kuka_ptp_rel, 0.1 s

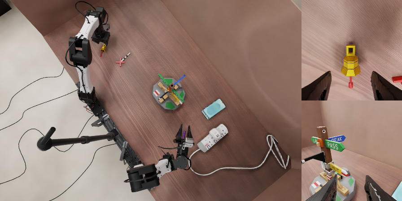R joints -20 89 24 73 -67 11, 349 -209 219, 68 73 4, 73 -68 -8, 33. L joints 43 123 98 -76 0 4, 262 505 61, -15 -15 -98, 65 -76 1, 52. Camera 181 -132 1406, 8 12 -99, 81 -58 0

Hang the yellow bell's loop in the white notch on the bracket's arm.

R: GRIP(33.0)
L: PTP_REL {A1 0.03, A2 -0.15, A3 -0.18, A4 0.08, A5 0.00, A6 0.02}
L: GRIP(52.4)
